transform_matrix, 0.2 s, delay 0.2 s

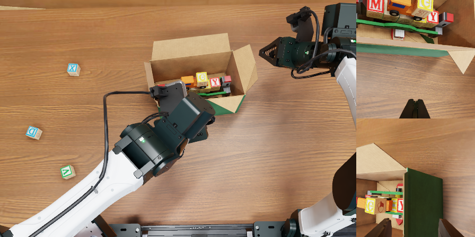R 440 -191 210, 45 55 -70, 14 -82 -56, 35. L 264 15 226, 55 -26 -80, 11 -92 38, 0. Camera 37 37 882, 33 1 -94, -2 -100 -1
right matrix: 0.881 0.141 0.452 0.440 -0.152 -0.820 0.552 -0.191 0.448 -0.555 -0.701 0.210; gripper: 0.035
left matrix: 0.830 0.109 0.547 0.264 0.293 -0.920 -0.262 0.015 0.474 0.377 -0.795 0.226; gripper: 0.000

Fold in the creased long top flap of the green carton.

right matrix: 0.906 0.131 0.403 0.443 -0.139 -0.806 0.575 -0.166 0.400 -0.577 -0.712 0.175
left matrix: 0.830 0.109 0.547 0.264 0.294 -0.919 -0.262 0.015 0.474 0.378 -0.795 0.226
